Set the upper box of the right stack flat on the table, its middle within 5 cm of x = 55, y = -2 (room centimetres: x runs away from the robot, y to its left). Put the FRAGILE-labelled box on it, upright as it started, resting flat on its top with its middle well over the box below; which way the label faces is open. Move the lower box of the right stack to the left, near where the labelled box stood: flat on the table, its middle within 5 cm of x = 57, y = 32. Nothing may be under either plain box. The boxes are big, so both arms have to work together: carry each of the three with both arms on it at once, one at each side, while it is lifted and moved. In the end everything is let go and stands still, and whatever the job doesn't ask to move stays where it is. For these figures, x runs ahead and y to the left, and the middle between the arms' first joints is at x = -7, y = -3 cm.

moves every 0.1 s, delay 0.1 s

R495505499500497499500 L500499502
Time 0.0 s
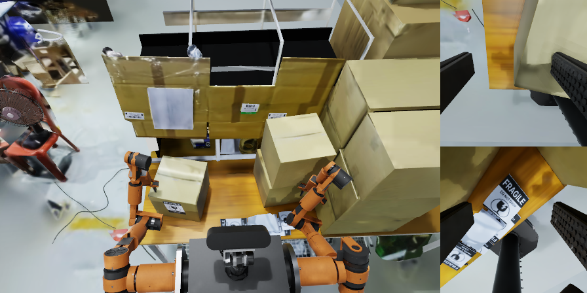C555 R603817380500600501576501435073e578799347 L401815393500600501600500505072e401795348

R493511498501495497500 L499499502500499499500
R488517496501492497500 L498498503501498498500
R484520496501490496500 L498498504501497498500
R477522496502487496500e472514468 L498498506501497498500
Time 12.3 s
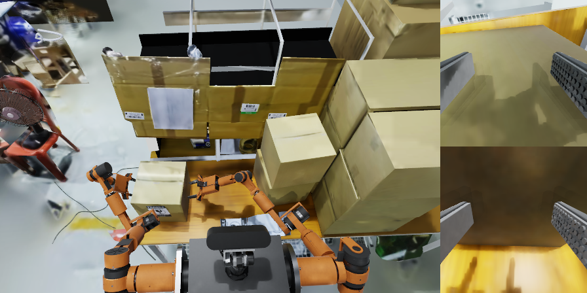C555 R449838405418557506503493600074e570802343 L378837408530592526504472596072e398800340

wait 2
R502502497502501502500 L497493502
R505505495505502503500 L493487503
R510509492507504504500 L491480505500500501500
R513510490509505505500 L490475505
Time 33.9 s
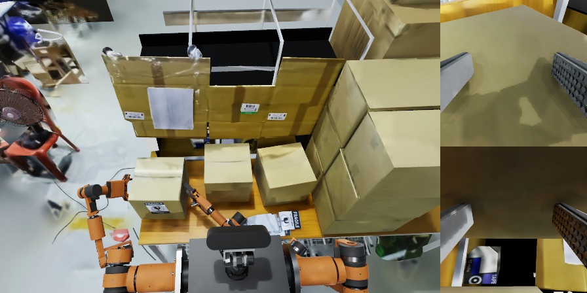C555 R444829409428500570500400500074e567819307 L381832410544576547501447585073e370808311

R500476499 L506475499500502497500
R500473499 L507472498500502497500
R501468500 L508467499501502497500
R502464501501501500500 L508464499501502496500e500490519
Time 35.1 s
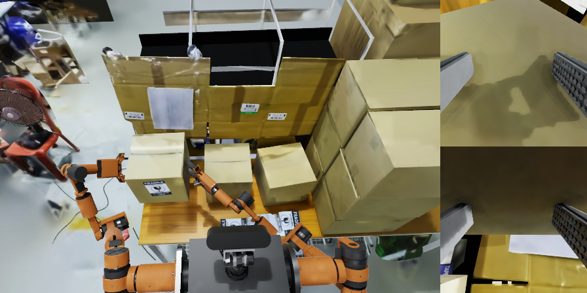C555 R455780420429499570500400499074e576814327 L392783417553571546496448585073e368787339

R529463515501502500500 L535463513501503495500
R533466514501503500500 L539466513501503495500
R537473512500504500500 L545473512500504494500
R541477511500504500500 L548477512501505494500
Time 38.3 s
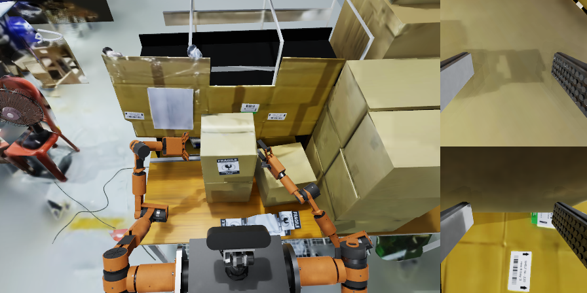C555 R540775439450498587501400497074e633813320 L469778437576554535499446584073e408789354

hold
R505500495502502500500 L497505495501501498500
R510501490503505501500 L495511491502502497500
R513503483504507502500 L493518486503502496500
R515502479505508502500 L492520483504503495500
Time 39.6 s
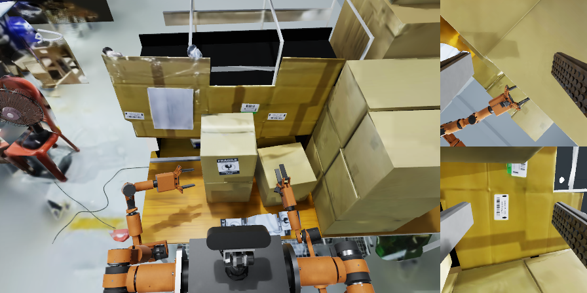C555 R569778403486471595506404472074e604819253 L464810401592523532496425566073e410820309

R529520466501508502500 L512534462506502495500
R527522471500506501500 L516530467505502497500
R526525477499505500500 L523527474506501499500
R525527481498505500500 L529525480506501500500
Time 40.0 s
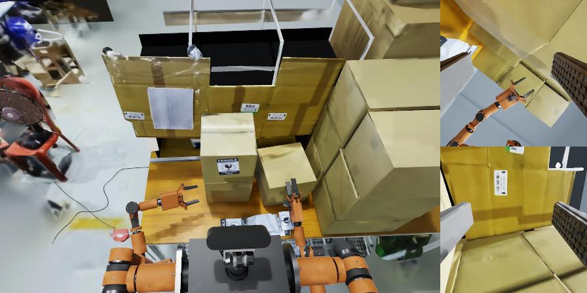C555 R579786393494471595505404471074e598812237 L470821390593517532495419559073e417824293

R526532484497505501500 L538523486505500502500e518502474
R528537486496504501500 L545521491505499504500e518501476
R531541490495504500500 L551519496506498506500
R533544495494504500500 L555517500507497506500
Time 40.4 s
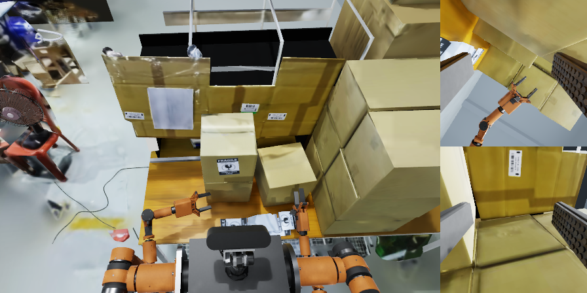C555 R593804388502477597503403477074e597808231 L492831387591521536500413550073e428824283

R534545500493504500500 L557514503508496506500e528496482
R534544503493504499500 L558513505508495506500e522496483
R532540507493504500500 L554512504510495505500
R531536510493504500500 L552509503511495503500
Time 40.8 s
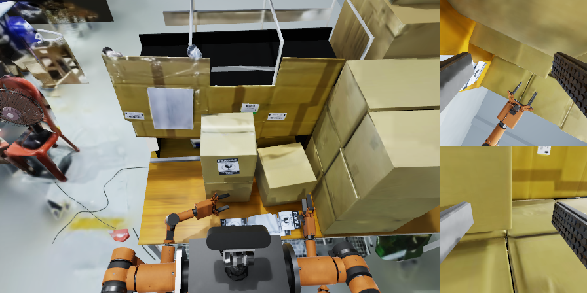C555 R605820389506486599502401486074e600809232 L513835390587523544505408539073e439823277

R527530512495504500500 L544508501510495502500e514495483
R525526513496503499500 L540508500510494501500e503499485
R520521513496502500500 L532508500511495501500
R517517512497502500500 L528507501510496500500
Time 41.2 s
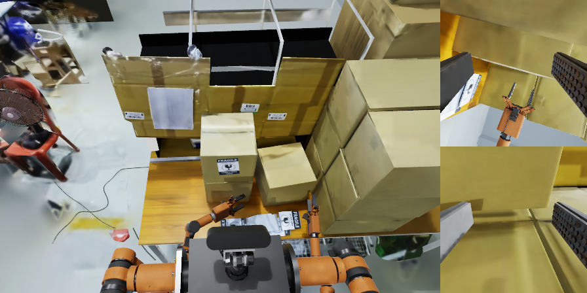C555 R616833395511494599501400494074e603812238 L531840392582517555505403522073e444822271

R513513510 L521504503507496499500e488505503
R510510509499501500500 L516503502505497499500e481508507
R505505505 L507504500503499500500
hold
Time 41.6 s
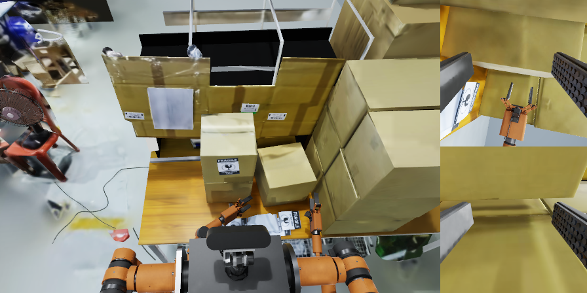C555 R619836398512495599501400495074e605814242 L537841392580513559503401517073e442822271

hold
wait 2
R503503503 L506501502503498500500
R506506507499500500500 L511502503505497500500
R509509512498500500500 L516504506506497499500e479507522
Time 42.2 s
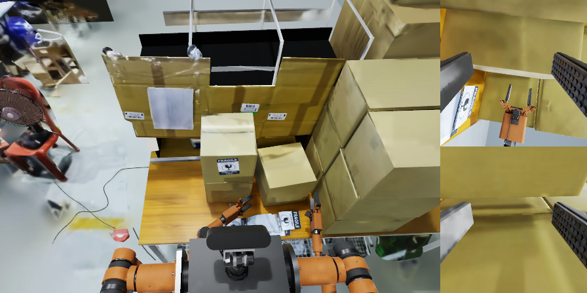C555 R621838400513496599501400496074e606816245 L540841394578509562503401511073e436824279

R511511516498501499500 L519504510508496499500e463511543
R512511522 L519507517509494500500
R511510526499500500500 L520507522508494499500
R508507527500499500500 L513508525509495501500e501489557
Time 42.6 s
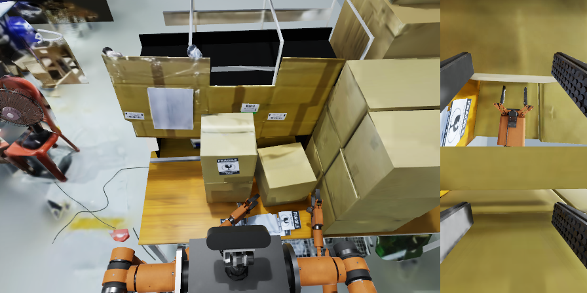C555 R626843409513498599501400498074e610818253 L548844401573501568501400500073e428824297

R505505526500498500500 L514500524508496501500e524490525
R503502521 L512500519505496500500
R501499518501499500500 L508500516504497500500
R496500509 L509499509
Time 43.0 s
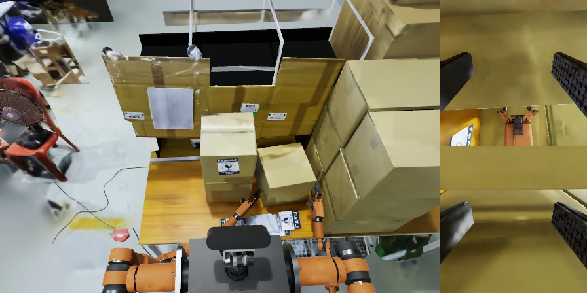C555 R626844417512498599501400498074e613821259 L551845408570497572502400494073e432821309

R492500502 L510498504e516498495
R491500499 L511499501e516499492
R490500498 L511500500
R490500498 L510500501
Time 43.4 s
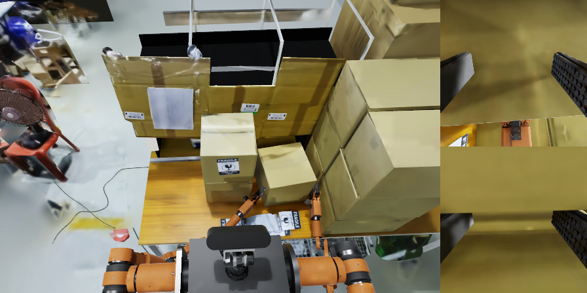C555 R624844417512498599500400498074e611821261 L555844410569496572501400493073e438819310

R491500499 L510500501
R493496499 L507497499
R495493498 L504493497
R495490494 L502491493499502500500e500505484
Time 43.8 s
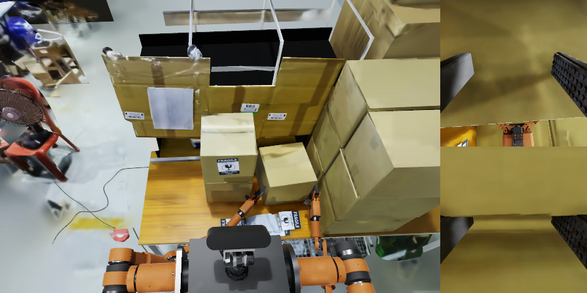C555 R624843416513499599501400499074e610821258 L555843411568496573502400493073e439819308

R495488490 L501489491e499506482
R495489488500498500500 L501490489500502500500
R495491486 L502492487
R495493488 L502495488500503500500
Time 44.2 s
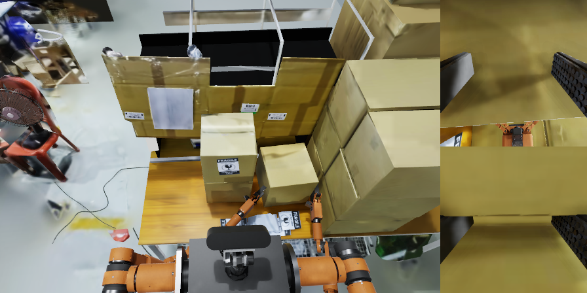C555 R624840411512499599501400499074e611819254 L555839408569496572501400494073e438821304

R495495490 L501496490
R496497495 L501498494
R496498499 L502499497
R497499500 L503500498
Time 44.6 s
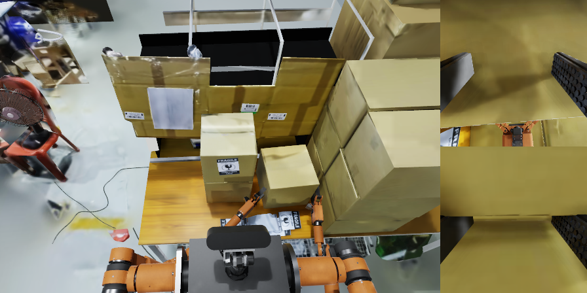C555 R623839409512499599501400499073e611818251 L555838406571496571501400493073e437822301

R497499500 L503500498
R496499500 L502500498
R496499500 L502499498
R497498500 L503500498
R497498501 L503500498
R496499501 L503499498
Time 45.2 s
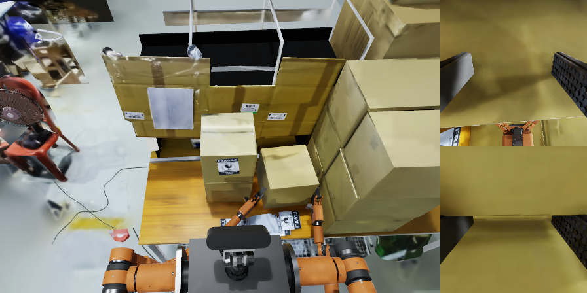C555 R623839409512500599501400500073e611818251 L555839406571496571501400494074e437822301

R496498500 L502500498
R497499500 L502500498
R497499500 L503499498
R496498500 L503500498
R495497496 L502498494
R495495491501498500500 L501496490500502500500
R494494486 L501495486500503500500
R494493482 L501495484500503500500
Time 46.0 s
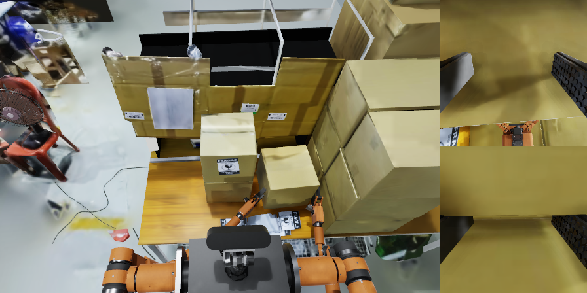C555 R623837405511499599501400499073e612816247 L555837403572496570501400493074e436823298

R493494478500498500500 L500495481499504500500
R492493475 L499494478499504500500
R491493470500497499500 L499494474500504500500
R490493466500497500500 L498495471500505500500
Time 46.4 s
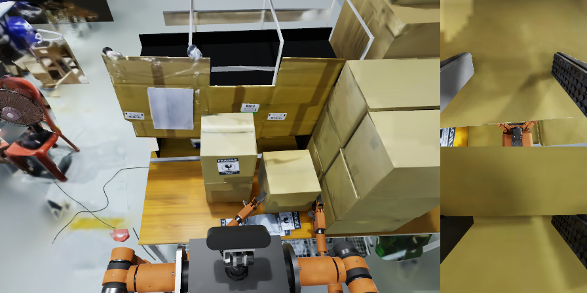C555 R621834393508499600501400499073e613809236 L554834394575496566501400493074e432825290

R489493462500497500500 L497495467499506500500
R487493459500497500500 L495495465499506500500
R485493456500496499500 L494496462500505500500
R483494453500495499500 L493496459500505500500
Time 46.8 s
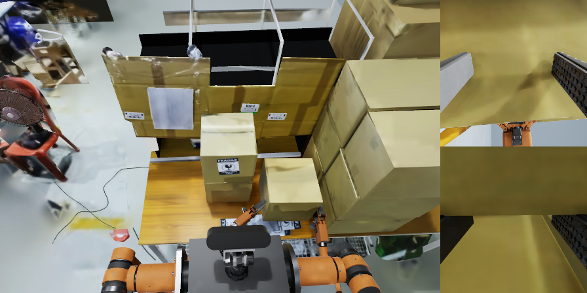C555 R617832375504499600502400499073e613798222 L551831380580496560500400492074e426826279

R482495453500495500500e491468467 L490497458499505501500
R481496452500495500500e489467469 L488499458499505501500
R477497455500494499500 L484500460499503500500e475499472
R474498459500493499500 L481500461
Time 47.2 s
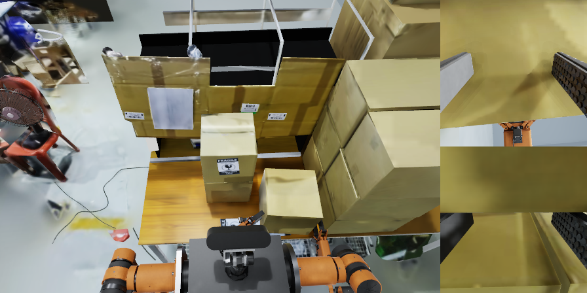C555 R610830356497499600502400499073e612786210 L546829363582496557501400492074e418826266

R470500465500492499500 L477502465
R468500471500492499500 L474502470499499500500e470495475
R463501479500491499500 L468505474499496500500
R459503484500490499500 L464505478499495499500
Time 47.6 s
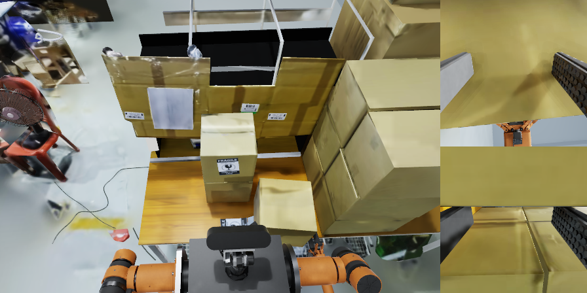C555 R600830345487499599502400499073e612780206 L535830353580496559501400492074e408824256

R455503491501489499500 L460505483500494499500
R450504495501488499500 L455506485500492500500
R448504498501488499500 L454507488499492500500e469485475
R448503500500488499500 L453507490499493500500
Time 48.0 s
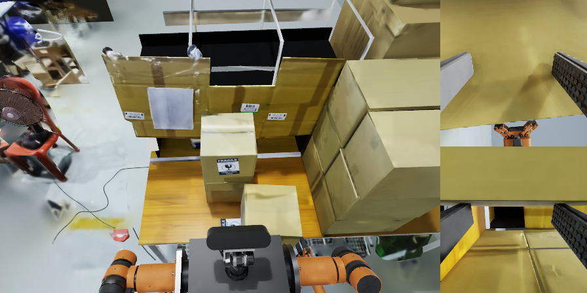C555 R578833342469499595502400500073e615781207 L514832347572495570501400492074e391818247

R448502501500488498500 L454505492499493499500
R447502501501487498500e503514510 L453504493499493499500
R447501500501487499500e502516511 L452503494499495500500e470481484
R446500499501488499500 L453503493499496500500e471479484
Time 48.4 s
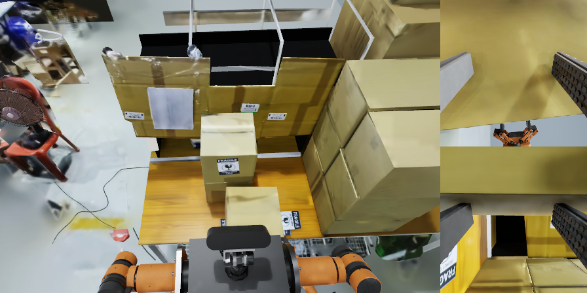C555 R559834343455500589502400501074e617786211 L495833344565495576501400492074e380812241

R446500498502488499500 L453502494500496500500
R446500498502488498500 L453502494500496500500
R446499499501488498500 L453502494499497499500
R447498498501488499500 L453501495499497499500
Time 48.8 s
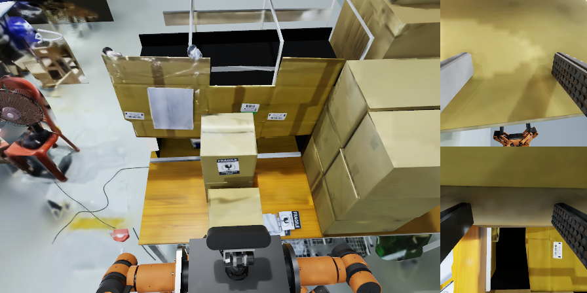C555 R538835342441500581502400501074e619794217 L474834341559495580501400493074e367803237

R446498498502489499500 L453500496500497500500e472476495
R446498499502489498500 L453500497500497500500e474475496
R446497500502490499500 L454499499500498500500
R446497501502490499500 L454499499500498500500
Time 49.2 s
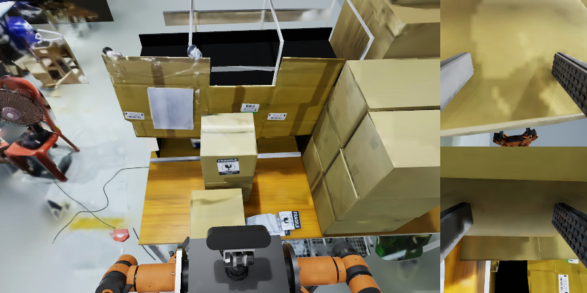C555 R517835342430500571501400501074e620804228 L453834340555495584502400493074e354793238

R446497503502491499500 L454499501499498500500
R446497504502491499500 L454499503499498500500
R446497506502492499500 L454499505500498499500
R447497509503493498500 L455499506500498499500e483480506
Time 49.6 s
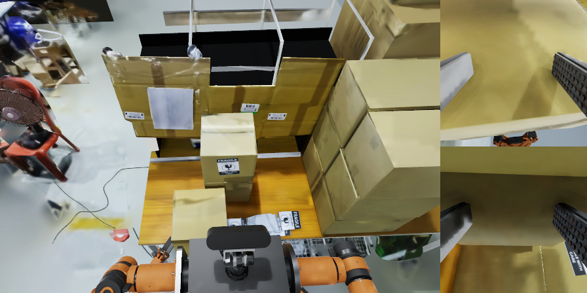C555 R492835344421500561501400502075e617816247 L429834342550495587502400493074e343782241

R448496512502494499500 L456499510500497499500e486482505
R449497514502495499500 L457499513500497500500
R451497518502497499500 L459499517500498500500
R452496521503497499500 L460498520500498500500
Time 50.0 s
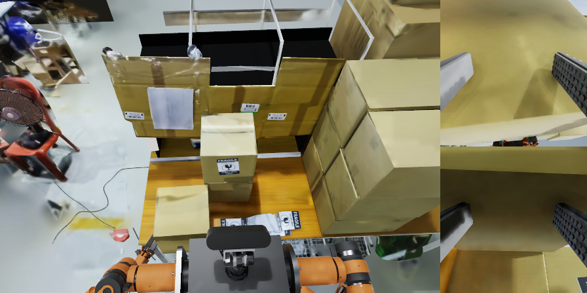C555 R475835349418501557500400502075e610823263 L412834347545495589502400494074e337777245

R455495525503498500500 L463498526500498499500
R458495529 L466499530501499499500e494495513
R464498531 L472499534501499499500e496499512
R467495535e469501538 L475498538
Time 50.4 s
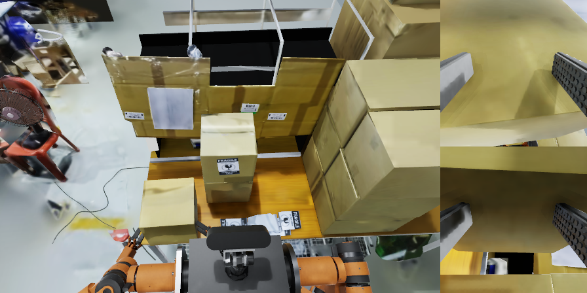C555 R456835364417500556500400501075e594826281 L393835361541495591501400494074e333774253

R473496537502500499500 L481497542500500500500
R477497538502501499500 L485497545
R482497539502502500500 L489498546
R484497540 L492498547e504514521
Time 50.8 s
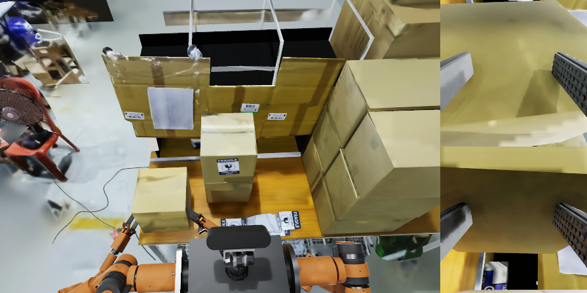C555 R448836380419500558501400502075e583825293 L385835380540496591502400495074e332777262

R487499539502501499500 L496499547e507517521
R490499539502501499500 L498500547
R492500535502501500500 L500500544501502499500
R493501532502501500500 L501501540
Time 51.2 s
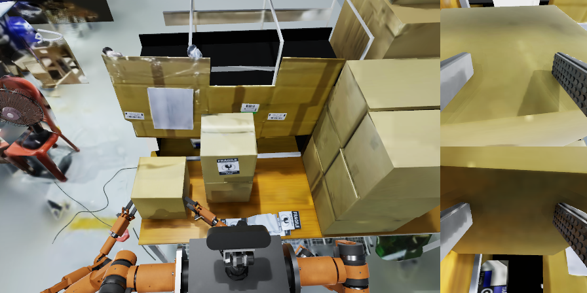C555 R445837395420500560501400502075e574822301 L381836397541496591501400495074e334782271

R494503528501501499500 L502504535
R495504525501501499500 L504505531501502500500
R496506520e480490509 L505506526
R497507517502501500500 L505507522
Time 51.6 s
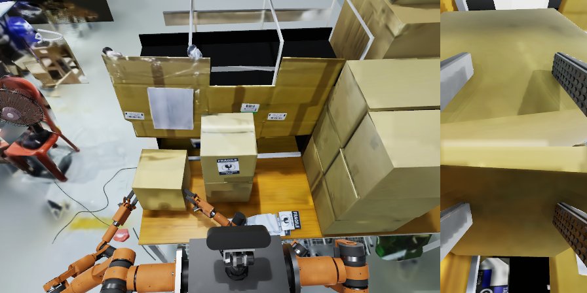C555 R443840406421501562500400502075e566819306 L380839410541496591501400495074e337787281

R497509512 L505509515501502500500
R497508508e491493510 L505510510
R498507504e497496509 L505509505
R498507501 L506507501
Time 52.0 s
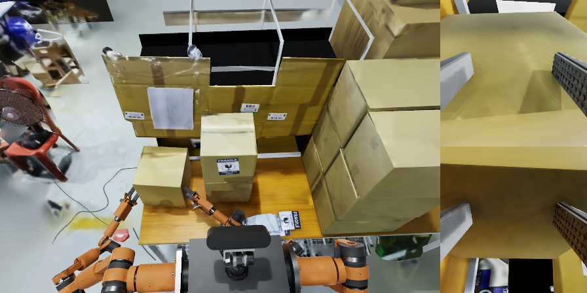C555 R442843410421499562500400498075e561816308 L379843416542494591500400494074e340791287

R504504498 L499504500
R512500498 L493500501
R515500498 L490499501
R514499497 L486500501
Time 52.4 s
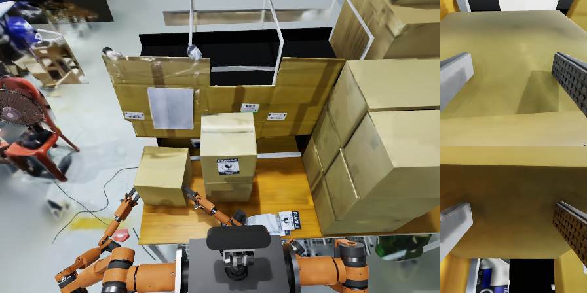C555 R444842409421498561501400498074e563817308 L379844415544494590499400493074e341791289

R509501498 L492500501
R503501499
hold
hold
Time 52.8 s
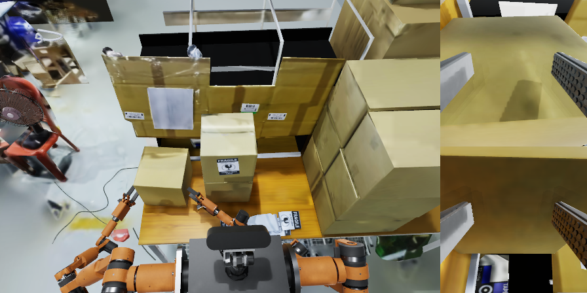C555 R447843408421498561500400498073e568819306 L377844415544494590500400493073e340790289

hold
R504499495 L495499495
R509497490 L491498489
R514497485 L486498484
R517497481 L483498481
R521497477 L479496477
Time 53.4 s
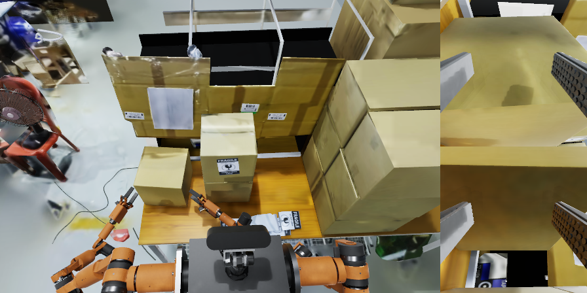C555 R452841403421498561501400498073e575822302 L373843409545494589500400493073e338788286

R523496474 L477495474
R524496473 L476496473
R524496474 L477496474
R520497479 L480496478
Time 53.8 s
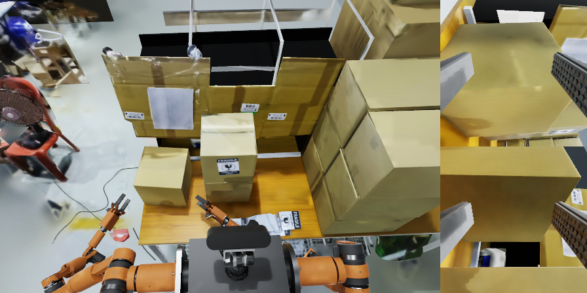C555 R463838391421498561500400497073e589826294 L362840397545494589500400493073e333782281

R518498481 L482497481
R514498485 L487498485
R511499488 L490499488
R506500494 L494499494
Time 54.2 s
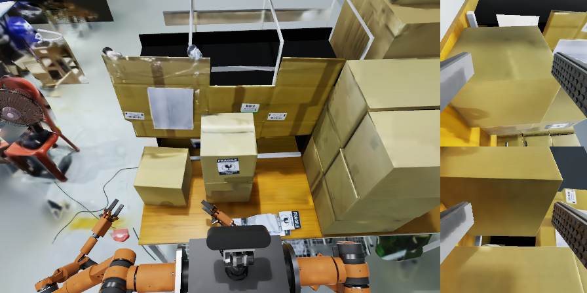C555 R469837386421498561500400497073e596827291 L358839391545494589500400493073e332779278

R502500498 L498500498
hold
hold
hold
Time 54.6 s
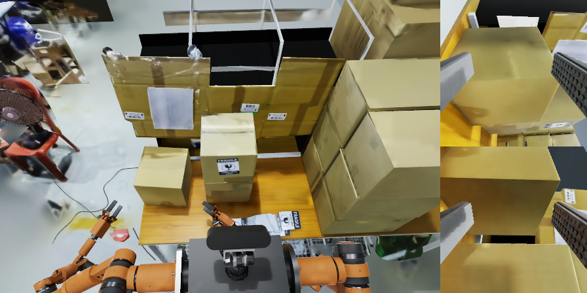C555 R469837385421498561500400497073e598827290 L357840391545494589500400494073e331778278

hold
hold
hold
hold
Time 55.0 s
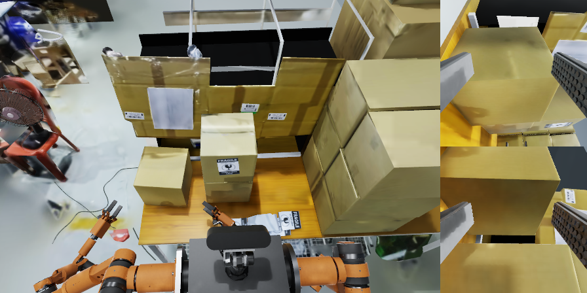C555 R469837385421498561500400497073e598827290 L357840391545494589500400494073e331778278

hold
hold
hold
hold
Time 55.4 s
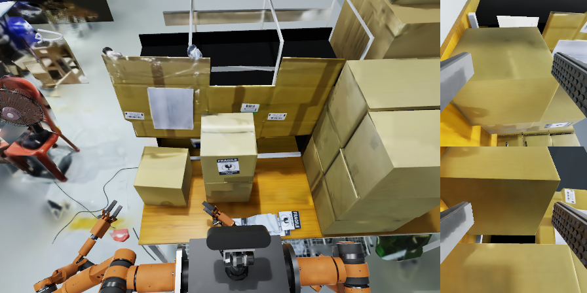C555 R469837385421498561500400497073e598827290 L357840391545494589500400494073e331778278

hold
hold
hold
hold
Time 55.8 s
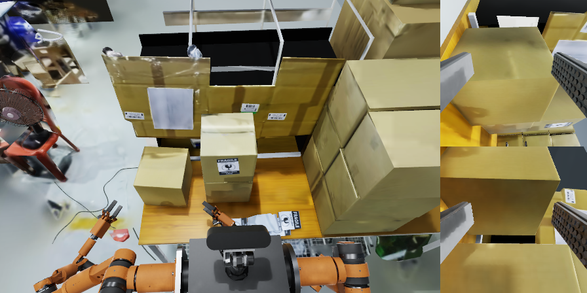C555 R469837385421498561500400497073e598827290 L357840391545494589500400494073e331778278

done
